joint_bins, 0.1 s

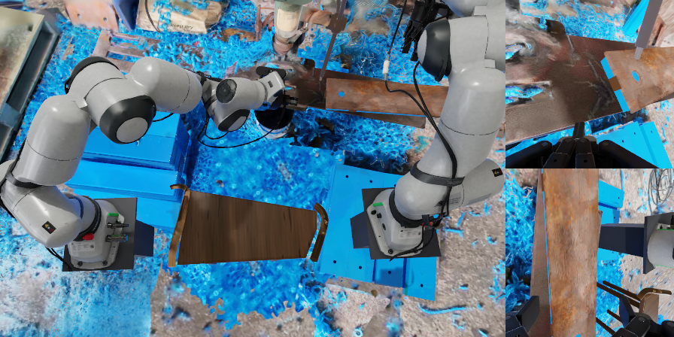R joints 11 34 -25 -92 12 83 80, 486 -566 153, -63 13 -77, -76 9 64, 89. L joints -46 49 -13 -105 9 196 -37, 396 -185 47, 26 -65 -71, -47 -73 50, 0. Camera -175 -17 1163, 28 -1 -96, -4 -100 0

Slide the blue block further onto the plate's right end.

129 128 128 128 128 128 128 255 128 128 128 128 128 128 128 0
